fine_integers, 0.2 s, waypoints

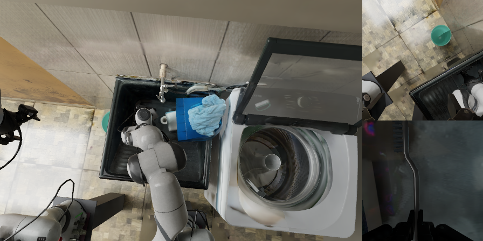R 543 19 294, 2 17 -98, -8 -98 -17, 7. L 370 303 946, 0 0 -100, 85 -53 0, 88. Camera 282 -260 1749, 22 2 -98, 11 -99 0
54331,1934,29381,-29657,1221,-144,712,36998,30320,94592,27414,15234,-4,8752

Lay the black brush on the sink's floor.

54370,1931,29380,-29652,1232,-152,340,37021,30319,94604,27418,15229,-18,8798
